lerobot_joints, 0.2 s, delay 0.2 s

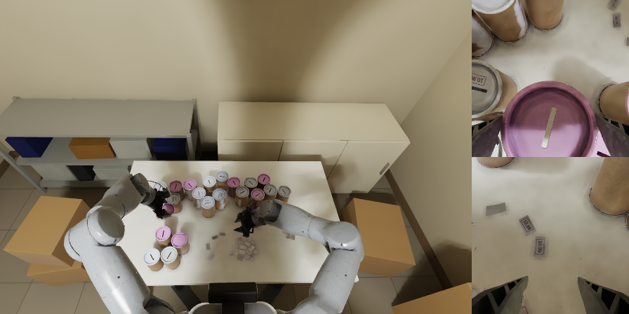R joints -4 -50 -29 -86 60 13 29, 449 -31 92, 13 60 -79, 99 -14 5, 38. L joints 147 56 -100 -73 -83 3 -49, 492 293 178, 13 -32 -94, -93 -37 0, 70. Camera -50 16 1208, 64 -4 -77, -2 -100 3
{"right_j1.pos": -3.7, "right_j2.pos": -49.9, "right_j3.pos": -28.7, "right_j4.pos": -85.9, "right_j5.pos": 60.1, "right_j6.pos": 13.0, "right_j7.pos": 28.5, "right_grip.pos": 46, "left_j1.pos": 146.5, "left_j2.pos": 55.6, "left_j3.pos": -100.4, "left_j4.pos": -72.7, "left_j5.pos": -83.0, "left_j6.pos": 2.8, "left_j7.pos": -49.1, "left_grip.pos": 85}

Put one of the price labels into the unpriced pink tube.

{"right_j1.pos": -3.5, "right_j2.pos": -58.2, "right_j3.pos": -29.7, "right_j4.pos": -79.7, "right_j5.pos": 59.0, "right_j6.pos": 15.5, "right_j7.pos": 33.0, "right_grip.pos": 37, "left_j1.pos": 146.6, "left_j2.pos": 55.6, "left_j3.pos": -100.3, "left_j4.pos": -72.6, "left_j5.pos": -82.8, "left_j6.pos": 2.6, "left_j7.pos": -49.3, "left_grip.pos": 67}
